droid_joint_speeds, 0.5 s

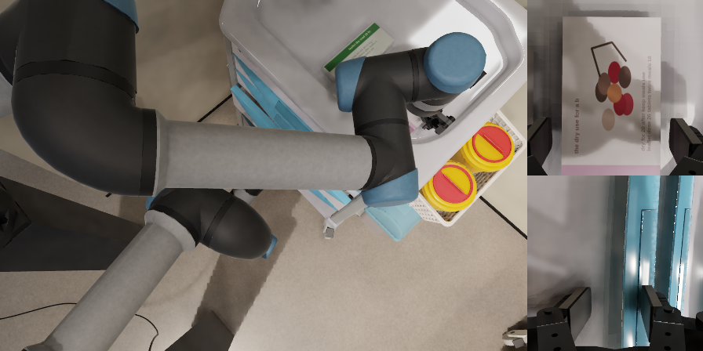R joints -164 25 62 -123 103 80, 612 16 -329, 81 0 58, -58 1 81, 36. L joints -220 -30 51 -123 -81 -39, 791 -175 28, 26 0 -97, 1 -100 0, 76. Camera 350 -197 755, 16 17 -97, 73 -68 0

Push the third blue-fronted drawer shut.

[-0.01, 0.01, -0.09, 0.08, -0.01, 0.01, 0.58, 0.00, 0.00, 0.00, 0.00, 0.00, 0.00, 0.10]
